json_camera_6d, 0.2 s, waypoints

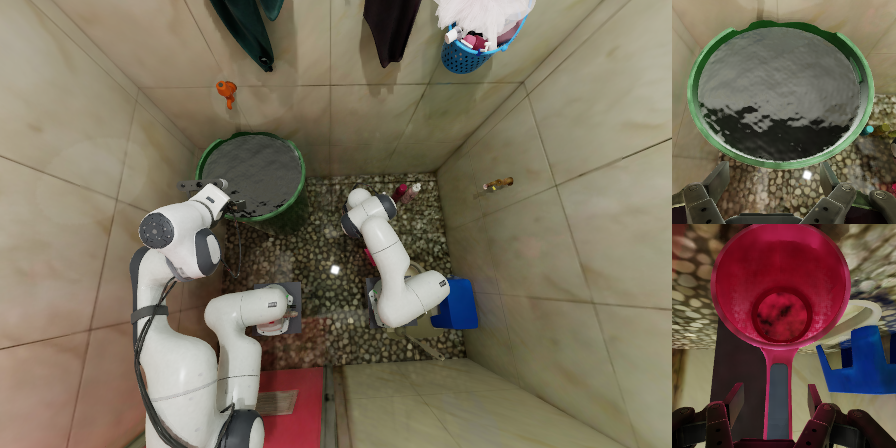R 260 144 1376, 35 91 22, 92 -38 8, 65. L -374 -70 767, -5 -24 97, 100 -8 4, 87. Camera 1544, 2 -25 -97
{"right": {"position": [0.260, 0.144, 1.376], "rotation": [-0.158, -0.175, 0.972, 0.922, -0.379, 0.082], "gripper": 0.065}, "left": {"position": [-0.374, -0.070, 0.767], "rotation": [-0.066, -0.967, -0.247, 0.996, -0.077, 0.035], "gripper": 0.087}}

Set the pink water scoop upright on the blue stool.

{"right": {"position": [0.266, 0.152, 1.383], "rotation": [-0.135, -0.195, 0.972, 0.928, -0.367, 0.055], "gripper": 0.025}, "left": {"position": [-0.374, -0.070, 0.767], "rotation": [-0.066, -0.967, -0.247, 0.996, -0.077, 0.035], "gripper": 0.087}}
